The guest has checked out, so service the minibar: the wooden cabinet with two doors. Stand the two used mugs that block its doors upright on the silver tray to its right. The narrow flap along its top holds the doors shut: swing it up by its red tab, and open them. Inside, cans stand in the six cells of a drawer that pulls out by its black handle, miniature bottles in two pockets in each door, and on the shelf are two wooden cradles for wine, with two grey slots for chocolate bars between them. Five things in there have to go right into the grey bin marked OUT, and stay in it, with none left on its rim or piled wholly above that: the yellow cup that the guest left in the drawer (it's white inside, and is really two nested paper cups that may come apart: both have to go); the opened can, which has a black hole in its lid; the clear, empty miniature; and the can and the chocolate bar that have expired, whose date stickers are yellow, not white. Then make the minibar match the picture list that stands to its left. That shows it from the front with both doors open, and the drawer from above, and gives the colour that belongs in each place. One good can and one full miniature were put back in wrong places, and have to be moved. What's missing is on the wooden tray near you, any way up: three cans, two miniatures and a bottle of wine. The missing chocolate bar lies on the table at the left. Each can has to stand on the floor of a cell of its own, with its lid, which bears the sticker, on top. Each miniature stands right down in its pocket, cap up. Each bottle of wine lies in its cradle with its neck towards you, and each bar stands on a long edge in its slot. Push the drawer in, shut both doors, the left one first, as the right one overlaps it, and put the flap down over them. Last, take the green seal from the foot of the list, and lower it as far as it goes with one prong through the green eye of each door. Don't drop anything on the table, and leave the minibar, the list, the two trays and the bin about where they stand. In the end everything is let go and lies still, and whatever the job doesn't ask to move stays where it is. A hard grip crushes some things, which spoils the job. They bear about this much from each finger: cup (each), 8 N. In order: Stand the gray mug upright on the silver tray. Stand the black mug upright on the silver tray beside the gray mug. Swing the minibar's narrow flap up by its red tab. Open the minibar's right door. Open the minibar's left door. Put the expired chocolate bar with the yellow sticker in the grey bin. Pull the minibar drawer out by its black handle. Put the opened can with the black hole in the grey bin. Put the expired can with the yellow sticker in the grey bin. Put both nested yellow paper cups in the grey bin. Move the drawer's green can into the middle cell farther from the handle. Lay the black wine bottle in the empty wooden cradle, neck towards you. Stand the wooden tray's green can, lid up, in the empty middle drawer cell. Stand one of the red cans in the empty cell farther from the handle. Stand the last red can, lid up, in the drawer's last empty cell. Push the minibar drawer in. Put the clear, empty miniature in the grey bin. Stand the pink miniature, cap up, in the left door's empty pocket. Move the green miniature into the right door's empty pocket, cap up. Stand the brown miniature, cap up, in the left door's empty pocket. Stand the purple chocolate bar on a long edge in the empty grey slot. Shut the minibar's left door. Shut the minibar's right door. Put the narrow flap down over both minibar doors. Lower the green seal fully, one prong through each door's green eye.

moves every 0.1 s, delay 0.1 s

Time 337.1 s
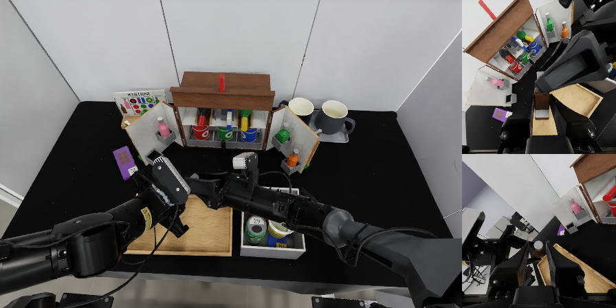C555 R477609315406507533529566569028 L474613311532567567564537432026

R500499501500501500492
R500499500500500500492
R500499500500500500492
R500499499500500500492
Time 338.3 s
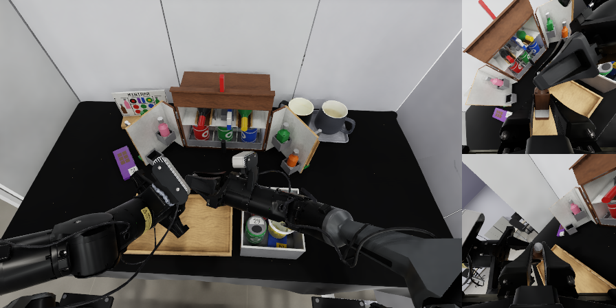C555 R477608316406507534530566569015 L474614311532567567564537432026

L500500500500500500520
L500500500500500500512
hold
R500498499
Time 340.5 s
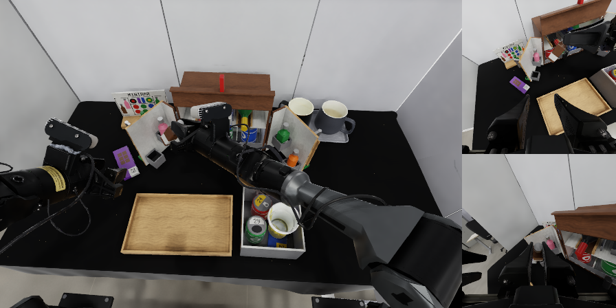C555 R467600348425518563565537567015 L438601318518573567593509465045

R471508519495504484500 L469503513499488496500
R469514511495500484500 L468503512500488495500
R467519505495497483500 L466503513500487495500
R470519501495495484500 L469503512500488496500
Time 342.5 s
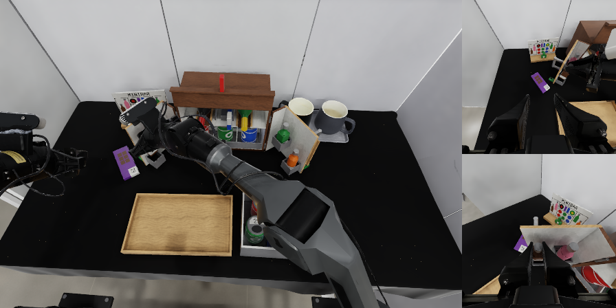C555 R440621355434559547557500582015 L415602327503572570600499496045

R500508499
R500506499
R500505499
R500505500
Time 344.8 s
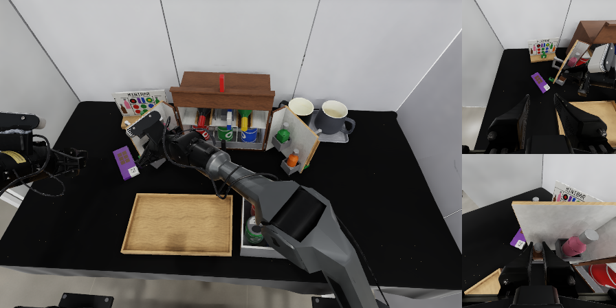C555 R440632355434560546557499582015 L415602327503572570600499496045

R500502500
hold
hold
hold
R500500500499500500514
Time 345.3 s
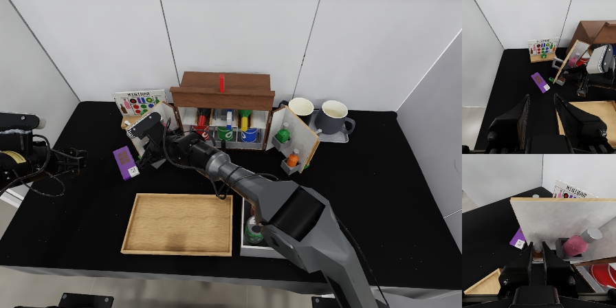C555 R440632355434560546557499582015 L415602327503572570600499496045

hold
R500500500500500500496
R500500500500500499492
R500501500500500499494
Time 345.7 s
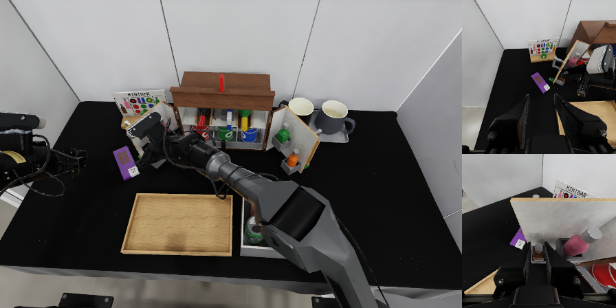C555 R440632355434560546557499582020 L415602327503572570600499496045

hold
hold
hold
hold
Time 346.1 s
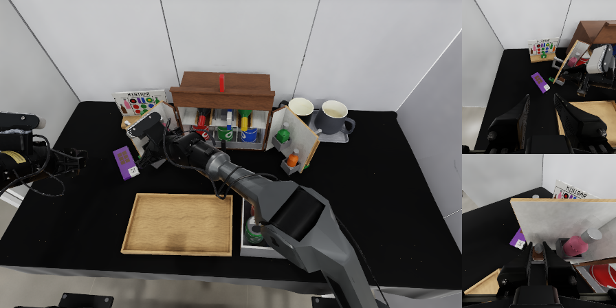C555 R440632355434560546557499582017 L415602327503572570600499496045

hold
R500500499500500500520
R500500499500500500520
R500500499500500500511
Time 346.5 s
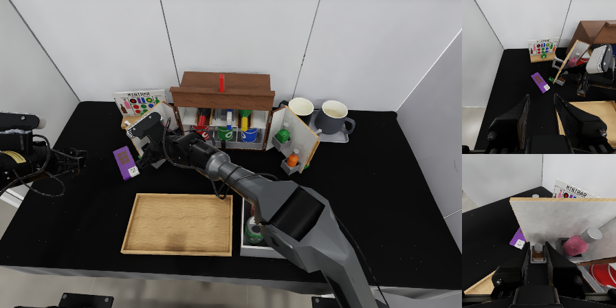C555 R440632355435560546557499582030 L415602327503572570600499496045

hold
hold
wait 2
R506489496
R512479492
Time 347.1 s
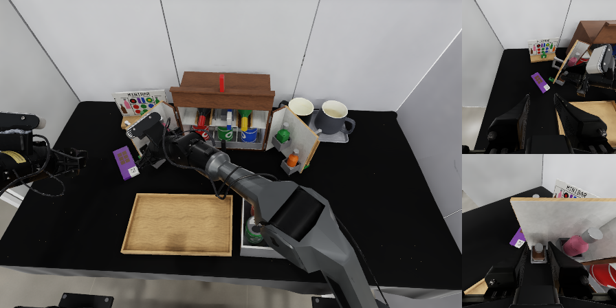C555 R440632355435560546557499582036 L415602327503572570600499496045

R510470486498501501500
R505466481497502503500
R495474476495504504507
R487485472493505504507
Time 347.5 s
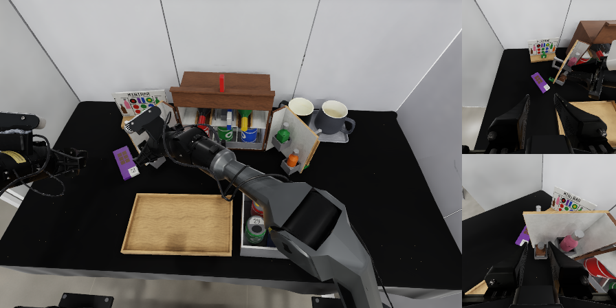C555 R442623351434559546558501581038 L415602327503572570600499496045

R483505470489507502510
R483518470486510501507
R489515481490508500500
R492524487490511499506
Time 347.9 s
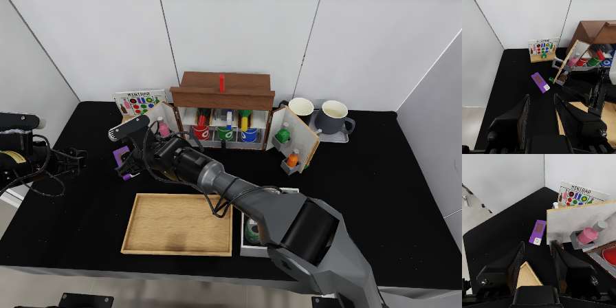C555 R436624340436563544564512576049 L415602327503572570600499496045

R493531489489513499506
R493535492488517501508
R493535493488519501506
R491533495490520503509
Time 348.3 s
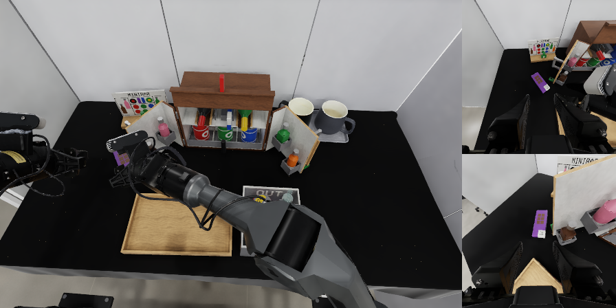C555 R434634336443568546575520563058 L415602327503572570600499496045

R491530498492521504507
R489527503499518504507
R489524506504515503500
R491517507506510501500
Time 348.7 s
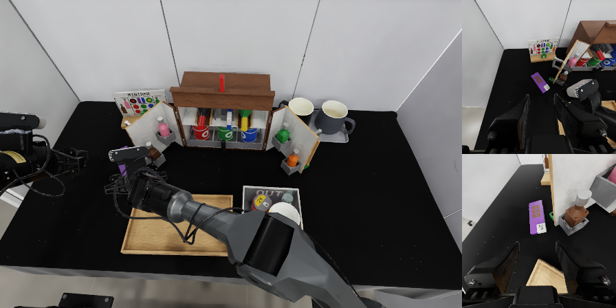C555 R431645335451569553586526544068 L415602327503572570600499496045

R491510509511504498500
R491505511514499496500
R493502510513498496500
R494499509512496495500
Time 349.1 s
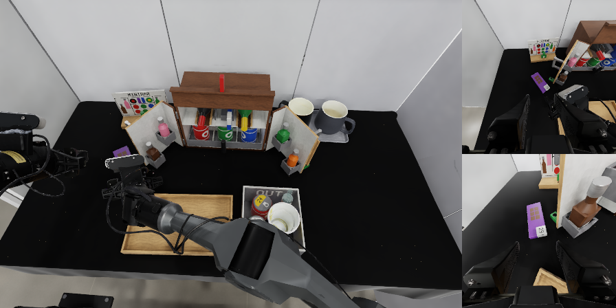C555 R428649337455564563588520543069 L415602327503572570600499496045

R494496508512495494500
R493495508512494494500
R493493508513494494500
R494492508514494493500
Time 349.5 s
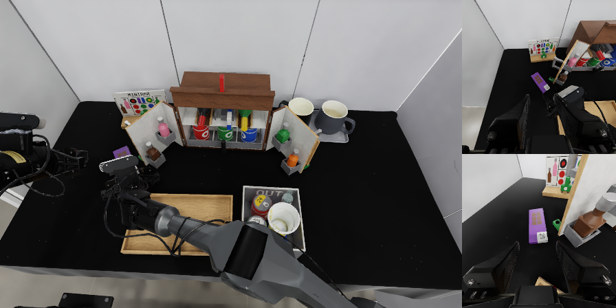C555 R426648340455559567586509550069 L415602327503572570600499496045

R495494505510495495500
R497496503506497497500
R498498502503499498500
R499498501
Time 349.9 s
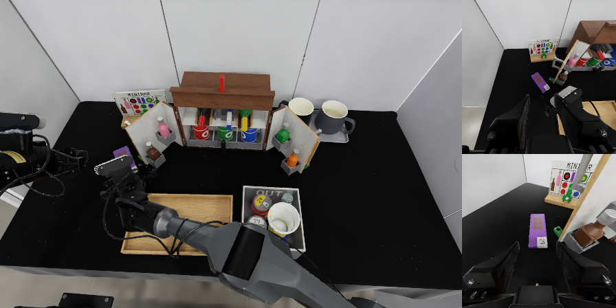C555 R425647341454555570584501554069 L415602327503572570600499496045

hold
hold
hold
hold
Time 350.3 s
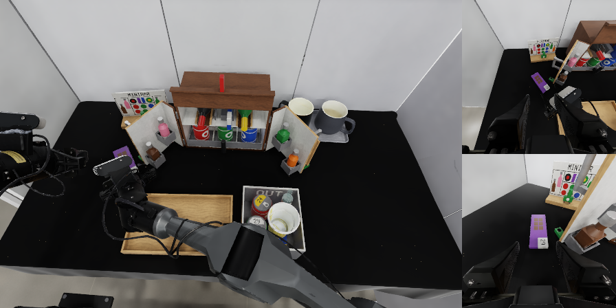C555 R424647341454554570584500555069 L415602327503572570600499496045

hold
hold
hold
hold
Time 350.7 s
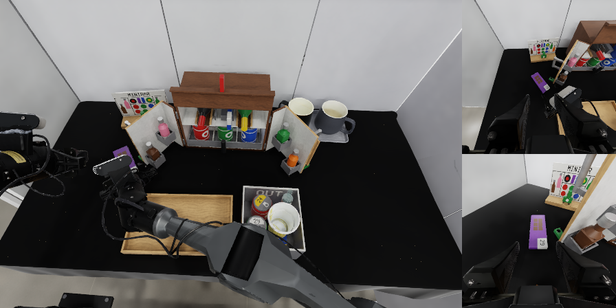C555 R425646342455554571584499554069 L415602327503572570600499496045

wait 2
R497507504
R495514509
R494520512
R494522513
R496519514
